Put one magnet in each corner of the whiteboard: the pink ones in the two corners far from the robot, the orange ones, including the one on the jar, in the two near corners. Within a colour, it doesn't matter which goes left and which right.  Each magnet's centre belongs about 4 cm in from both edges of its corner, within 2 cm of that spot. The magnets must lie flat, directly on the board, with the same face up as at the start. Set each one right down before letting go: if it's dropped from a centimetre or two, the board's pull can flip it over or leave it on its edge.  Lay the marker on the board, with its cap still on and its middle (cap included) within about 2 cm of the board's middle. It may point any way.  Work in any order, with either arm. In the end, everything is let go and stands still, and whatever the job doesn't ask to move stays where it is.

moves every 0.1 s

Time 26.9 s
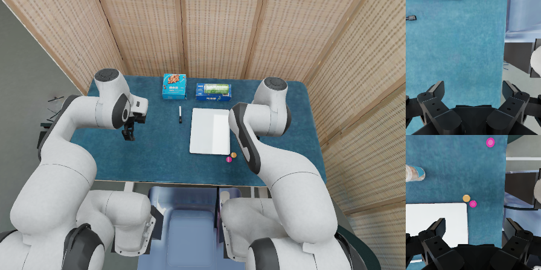C563 R557708359497600498495498400085e555620242 L434706363500600499497499400085e429621245

R500501500500500500464
R501501500500500500464
R510513496500500500468
R518524493500500500477
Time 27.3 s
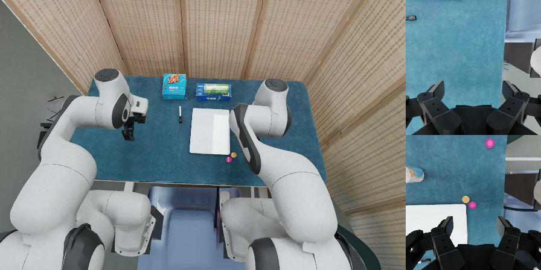C563 R559711358497600498495497400059e555620242 L434706363500600499497499400085e429621245

R523532491501500500486
R521529493501500499494
R521527493
R521527493
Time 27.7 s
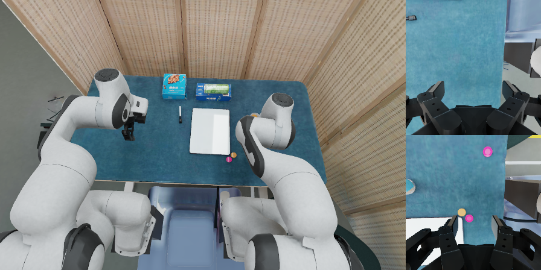C563 R568723354498600498494498400049e554620243 L434706363500600499497499400085e429621245

R522528493
R521528493
R522529493
R521529493
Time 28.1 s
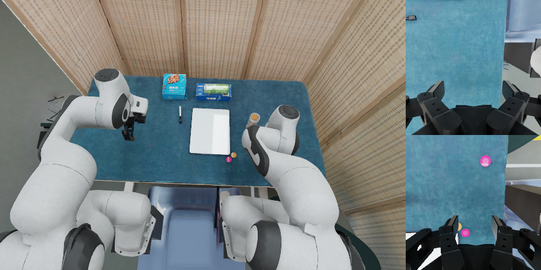C563 R577734350497600498494498400049e554618247 L434706363500600499497499400085e429621245

R522529493
R521528493501499499500
R522528493
R521529493
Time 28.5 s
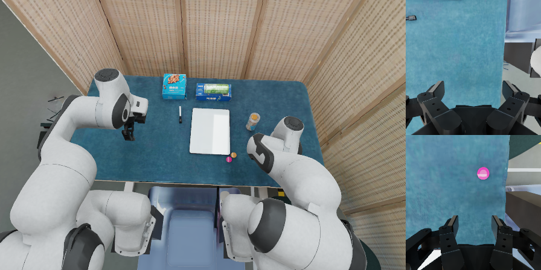C563 R585746346498600499495499400049e556615256 L434706363500600499497499400085e429621245

R522529493
R522529493
R520525493
R518523494
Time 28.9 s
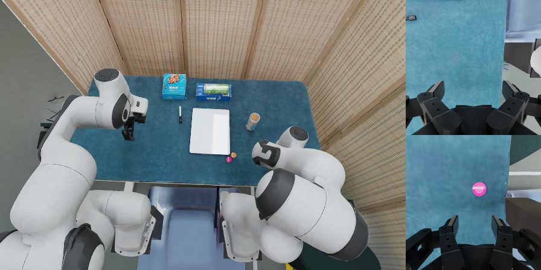C563 R593757343498600499495499400049e560613268 L434706363500600499497499400085e429621245

R514519496
R513517496501500499500
R511513497
R510511497
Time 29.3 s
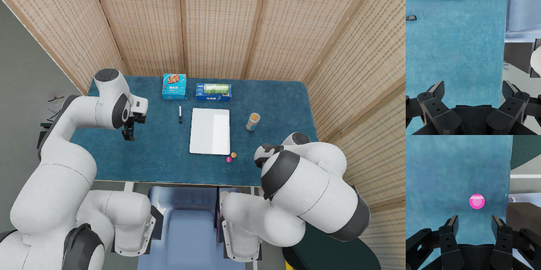C563 R598763341499600500495500400049e563613277 L434706363500600499497499400085e429621245

R507509497
R506508499
R505507499
R505507499
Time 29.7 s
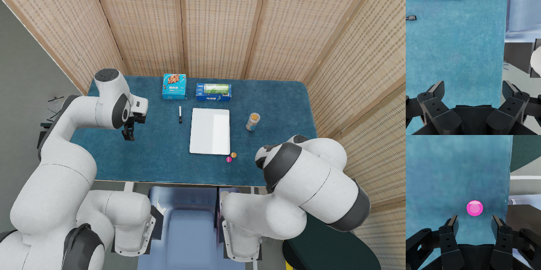C563 R600766340499600500495500400049e565613282 L434706363500600499497499400085e429621245

R505506499
R504506500
R505506500
R505506499500500499500
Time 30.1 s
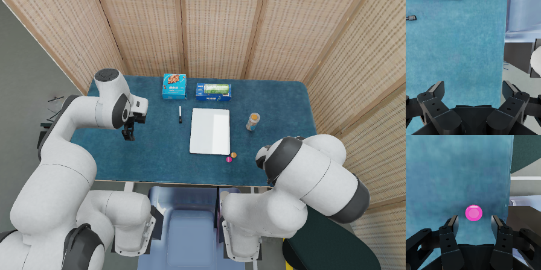C563 R602768340499600500495500400049e566614285 L434706363500600499497499400085e429621245

R503504499
hold
hold
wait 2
R500507502
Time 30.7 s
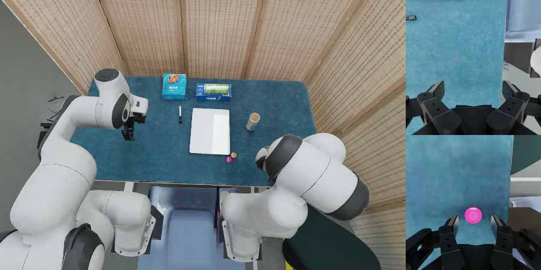C563 R602769340500600500495500400049e567614288 L434706363500600499497499400085e429621245

R500514503
R500515503
R501511502
R500505501
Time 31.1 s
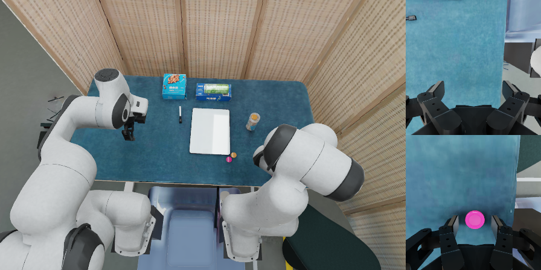C563 R602774340500600500495500400049e568616296 L434706363500600499497499400085e429621245

R500505501
R500504501500500500460
R501502501500500500460
R501500500501500500460
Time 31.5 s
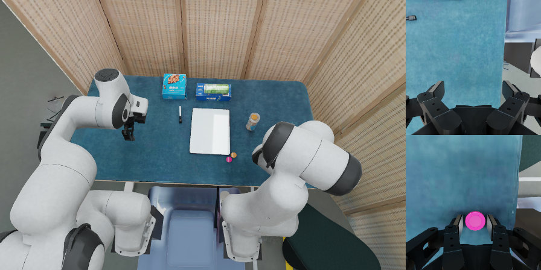C563 R602775340500600500495500400037e568616298 L434706363500600499497499400085e429621245

R501500500501500500463
R500495500500500500472
R499491500499500500472
R499482500500500501472
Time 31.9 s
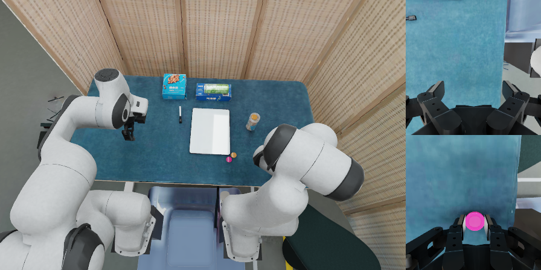C563 R602773341500600500495500400027e568615294 L434706363500600499497499400085e429621245

R499477499
R500485499
R500495498
R500503499
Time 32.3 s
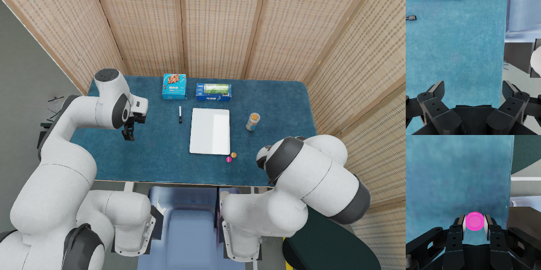C563 R602768340499600500495500400027e567614285 L434706363500600499497499400085e429621245

hold
hold
hold
hold
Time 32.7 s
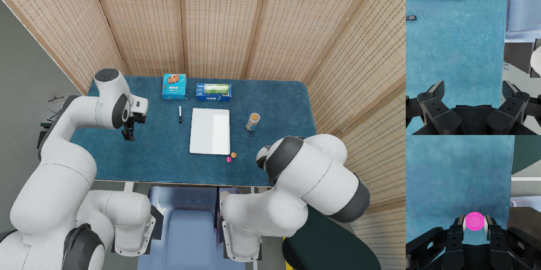C563 R602768340499600500495500400027e567614286 L434706363500600499497499400085e429621245

hold
hold
R494500506
R489499511
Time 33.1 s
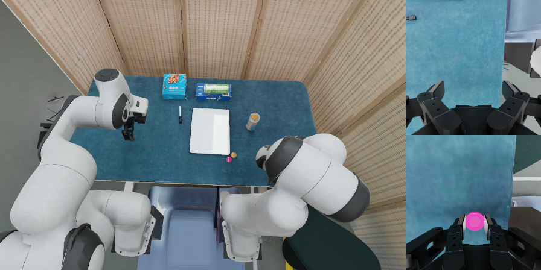C563 R601768342499600500495500400027e567614286 L434706363500600499497499400085e429621245

R480499518
R476499521
R473500524
R474500525
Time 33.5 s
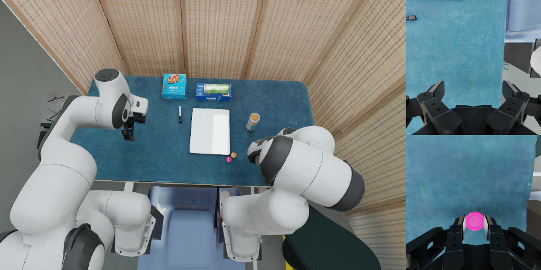C563 R591767351499600501495501400027e564614289 L434706363500600499497499400085e429621245

R475500524
R475500523
R474500523
R475500523
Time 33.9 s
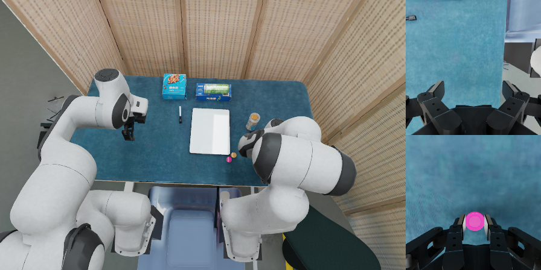C563 R582767360499600501495501400027e562615294 L434706363500600499497499400085e429621245

R475500524
R475500524
R475500524
R475500524
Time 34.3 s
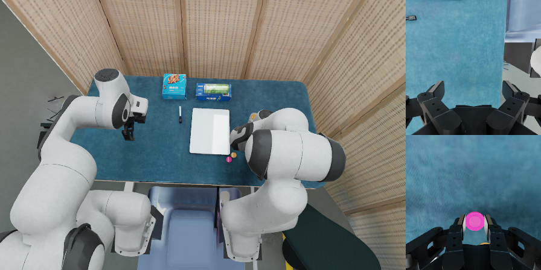C563 R570767372499600501495501400027e558616300 L434706363500600499497499400085e429621245

R477500526
R478500527
R480500529
R481500529
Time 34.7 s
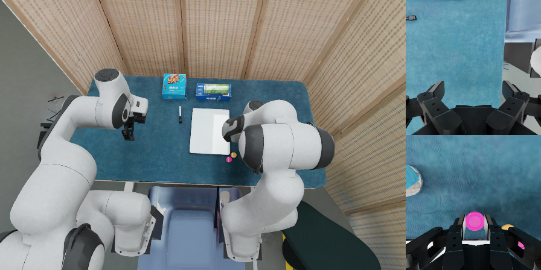C563 R561766383499600501495501400027e555618307 L434706363500600499497499400085e429621245

R483500530
R484500531
R485500532
R486500532
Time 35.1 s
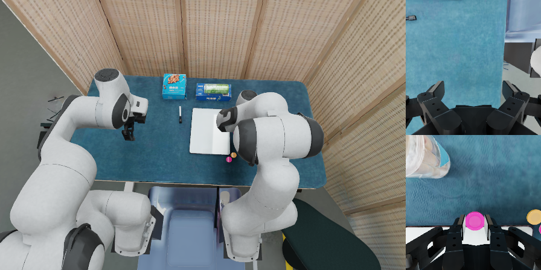C563 R555765395499600501495501400027e553621313 L434706363500600499497499400085e429621245

R486500532
R487500532
R486500532
R486500533
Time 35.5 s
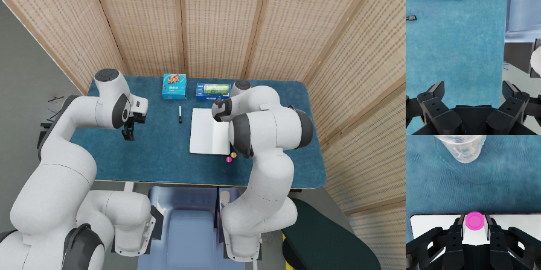C563 R549765408499600501495501400027e551625321 L434706363500600499497499400085e429621245

R486500533
R487500533
R489502529
R490504525
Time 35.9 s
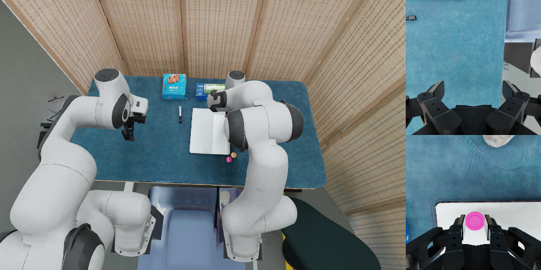C563 R543765423499600500495500400027e548632329 L434706363500600499497499400085e429621245

R492506520
R493506517
R496507513
R497508510
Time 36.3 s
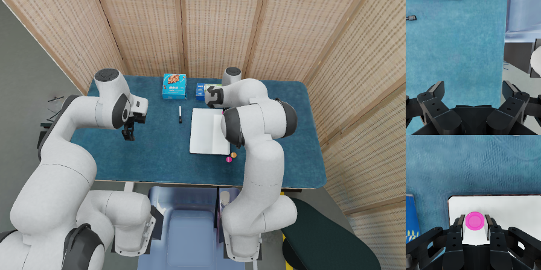C563 R540767429499600500495500400027e547636333 L434706363500600499497499400085e429621245

R499508507
R499508506
R500507504
R500508503
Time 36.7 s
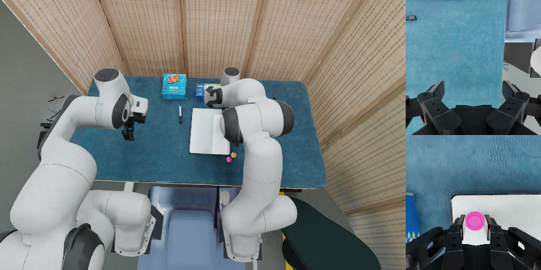C563 R539770431499600500495500400027e546639336 L434706363500600499497499400085e429621245

R501508502
R501508502
R501507501
R501506501
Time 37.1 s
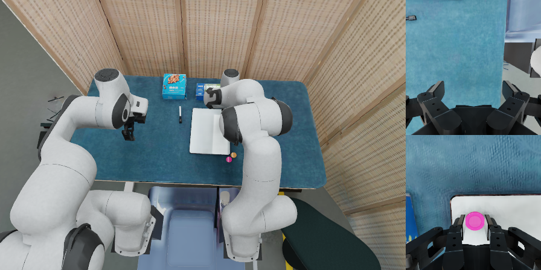C563 R539773431499600500495500400027e546640337 L434706363500600499497499400085e429621245

R501504501
R501503501
R501501501500500499522
R502501501500500499522
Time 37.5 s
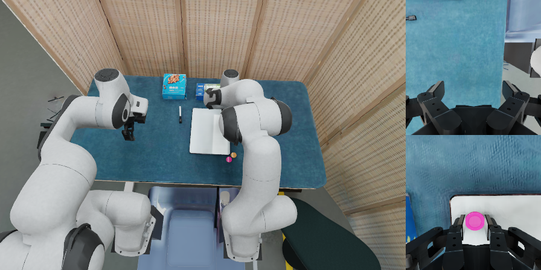C563 R539773431499600500495500400031e546641338 L434706363500600499497499400085e429621245

R502501501500500499522
R503501500500501500514
R502501500500500500506
hold
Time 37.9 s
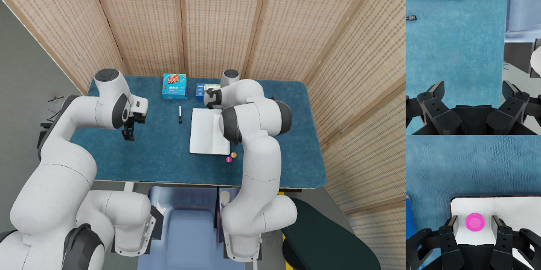C563 R539774432500600500495500400049e546641338 L434706363500600499497499400085e429621245

hold
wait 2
R501494500
R501488500
R506475496
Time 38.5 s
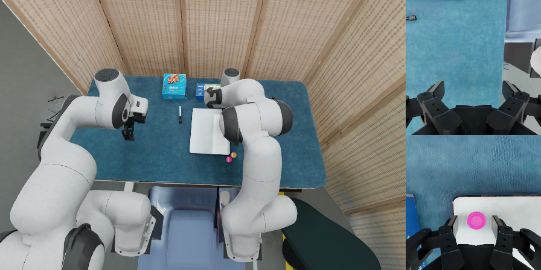C563 R540772432500600501495501400049e546640337 L434706363500600499497499400085e429621245

R511468492
R523462485
R530462481
R536463478
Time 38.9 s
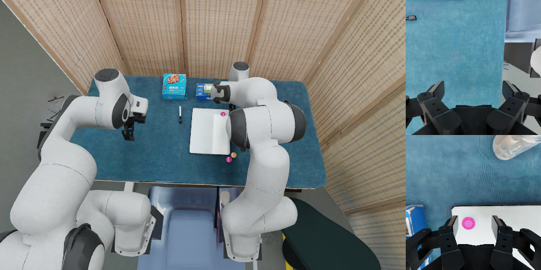C563 R547757428500600500495500400049e550631328 L434706363500600499497499400085e429621245

R536465477
R531472480
R526479482
R522485486
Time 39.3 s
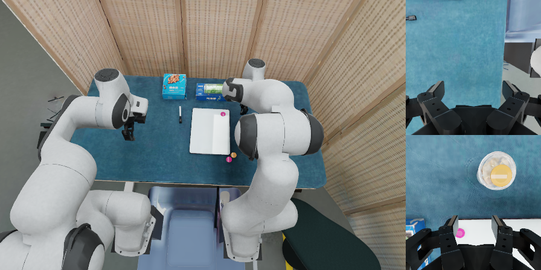C563 R562744419500600500495500400049e555623316 L434706363500600499497499400085e429621245

R522487486
R520490488
R516493488
R512496490
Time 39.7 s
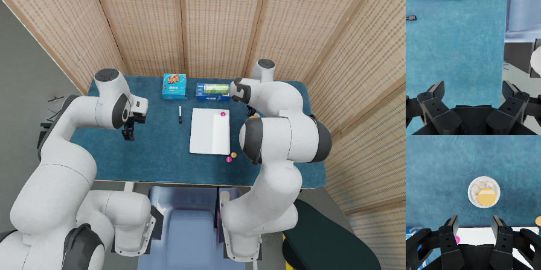C563 R569741414500600500495500400049e557620311 L434706363500600499497499400085e429621245

R511497492
R510497493
R509498494
R507498494
